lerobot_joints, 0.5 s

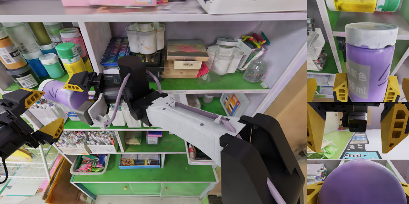R joints 39 122 101 19 -56 -92, 363 232 362, -9 100 -1, 1 1 100, 64. L joints 32 59 34 22 54 -91, 329 288 348, 93 -37 -3, 5 4 100, 94. Camera 72 8 617, 73 0 -69, 0 -100 -1
{"right_j1.pos": 39.2, "right_j2.pos": 122.5, "right_j3.pos": 101.2, "right_j4.pos": 18.9, "right_j5.pos": -56.0, "right_j6.pos": -91.6, "right_grip.pos": 68, "left_j1.pos": 32.3, "left_j2.pos": 59.1, "left_j3.pos": 34.4, "left_j4.pos": 22.4, "left_j5.pos": 54.3, "left_j6.pos": -91.4, "left_grip.pos": 100}

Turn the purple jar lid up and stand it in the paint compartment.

{"right_j1.pos": 39.2, "right_j2.pos": 122.5, "right_j3.pos": 100.9, "right_j4.pos": 18.4, "right_j5.pos": -55.9, "right_j6.pos": -91.5, "right_grip.pos": 55, "left_j1.pos": 25.5, "left_j2.pos": 66.8, "left_j3.pos": 38.9, "left_j4.pos": 26.9, "left_j5.pos": 48.0, "left_j6.pos": -91.8, "left_grip.pos": 100}
